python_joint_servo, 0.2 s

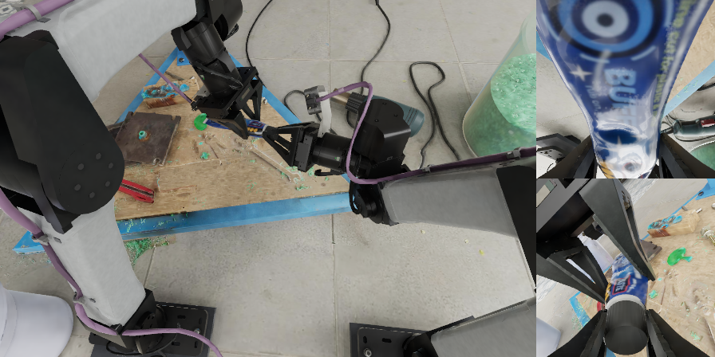R joints 22 102 34 56 -46 31, 333 37 153, 35 93 -14, 69 -36 -63, 24. L joints -13 118 107 -84 22 -79, 352 84 152, -16 -35 -92, 92 -40 -1, 38. Camera 50 0 549, 44 8 -90, 10 -99 -5
right.servo_j([0.384, 1.773, 0.599, 0.971, -0.811, 0.543])
right.gripper.move(0.024)
left.servo_j([-0.232, 2.058, 1.865, -1.461, 0.380, -1.379])
left.gripper.move(0.038)

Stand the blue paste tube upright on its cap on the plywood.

right.servo_j([0.393, 1.786, 0.612, 0.971, -0.799, 0.560])
right.gripper.move(0.021)
left.servo_j([-0.235, 2.056, 1.861, -1.460, 0.381, -1.375])
left.gripper.move(0.000)
